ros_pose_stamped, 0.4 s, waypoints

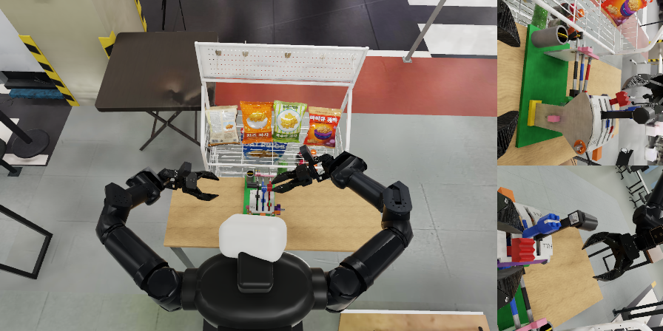R 453 -96 203, -15 88 -46, 92 -4 -38, 41. L 475 141 138, 5 -88 -47, -100 -5 0, 80. Camera -112 20 1347, 50 -1 -86, 0 -100 1
right_pose: {position: {x: 0.4525, y: -0.0960, z: 0.2031}, orientation: {x: -0.680, y: -0.517, z: -0.240, w: 0.461}}
right_gripper: {position: 0.0405}
left_pose: {position: {x: 0.4751, y: 0.1412, z: 0.1378}, orientation: {x: 0.621, y: -0.590, z: 0.374, w: 0.355}}
left_gripper: {position: 0.0800}

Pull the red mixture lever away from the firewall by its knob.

right_pose: {position: {x: 0.4515, y: -0.0900, z: 0.2004}, orientation: {x: -0.680, y: -0.517, z: -0.241, w: 0.461}}
right_gripper: {position: 0.0359}
left_pose: {position: {x: 0.4750, y: 0.1412, z: 0.1377}, orientation: {x: 0.621, y: -0.590, z: 0.374, w: 0.355}}
